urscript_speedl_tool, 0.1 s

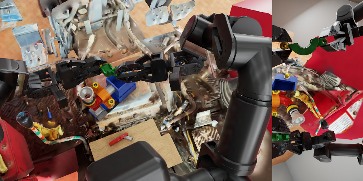R -57 764 434, -97 23 -5, -22 -83 51, 16. L -118 805 499, 89 13 44, 4 94 -35, 16. Camera 1167, 0 90 44, 100 0 0

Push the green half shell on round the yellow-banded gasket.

speedl(in_tool([0.000, 0.000, 0.000, 0.00, 0.00, 0.00]), a=5) # right
rq_move(186) # right
speedl(in_tool([0.000, 0.000, 0.000, 0.00, 0.00, 0.00]), a=5) # left
rq_move(255) # left
